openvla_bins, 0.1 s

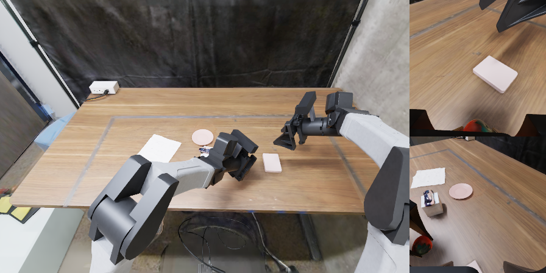R 273 2 689, -70 -3 71, 58 -60 55, 71. L 142 120 712, 70 0 71, 58 58 -58, 38. Camera 637, -2 -68 -73

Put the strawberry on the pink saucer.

128 128 128 128 128 128 249 124 117 125 129 128 128 106
